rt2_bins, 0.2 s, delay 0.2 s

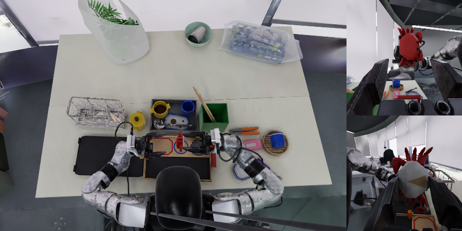R 218 -29 247, 2 97 23, 100 -2 -2, 37. L 222 47 219, -3 -87 50, -100 2 -1, 57. Camera -26 20 1103, 37 -1 -93, -3 -100 0

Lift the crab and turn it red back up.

0 128 128 128 128 128 128 255 128 128 128 128 128 128 77
